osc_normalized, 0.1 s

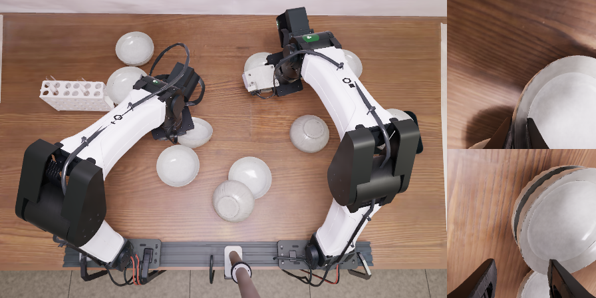R 446 -146 114, 28 9 -96, 91 30 29, 37. L 318 129 71, 10 10 -99, 34 -94 -6, 11. Camera 59 -4 785, 28 -1 -96, 1 -100 1

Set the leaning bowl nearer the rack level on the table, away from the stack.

[0.000, 0.000, 0.000, 0.000, 0.000, 0.000, 0.20, 0.013, -0.004, 0.038, 0.000, 0.000, 0.000, 1.00]
